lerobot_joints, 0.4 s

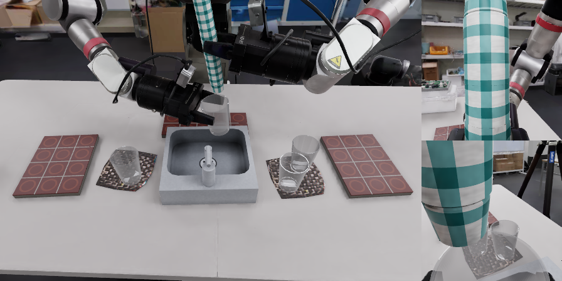R joints -22 -35 47 -86 28 -32 -42, 267 31 174, 29 95 -10, 95 -30 -6, 66. L joints -46 57 -58 -94 -8 -61 35, 258 23 344, -18 -97 14, -98 19 3, 32. Camera 811 32 600, -72 -1 -69, -2 100 0
{"right_j1.pos": -21.8, "right_j2.pos": -35.0, "right_j3.pos": 47.2, "right_j4.pos": -86.1, "right_j5.pos": 27.8, "right_j6.pos": -32.2, "right_j7.pos": -41.7, "right_grip.pos": 75, "left_j1.pos": -45.8, "left_j2.pos": 57.2, "left_j3.pos": -58.1, "left_j4.pos": -93.9, "left_j5.pos": -8.0, "left_j6.pos": -60.7, "left_j7.pos": 35.2, "left_grip.pos": 36}

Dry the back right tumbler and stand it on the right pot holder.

{"right_j1.pos": -23.9, "right_j2.pos": -34.5, "right_j3.pos": 49.7, "right_j4.pos": -86.1, "right_j5.pos": 28.8, "right_j6.pos": -31.7, "right_j7.pos": -41.7, "right_grip.pos": 29, "left_j1.pos": -45.8, "left_j2.pos": 57.2, "left_j3.pos": -58.1, "left_j4.pos": -93.9, "left_j5.pos": -8.0, "left_j6.pos": -60.7, "left_j7.pos": 35.2, "left_grip.pos": 0}
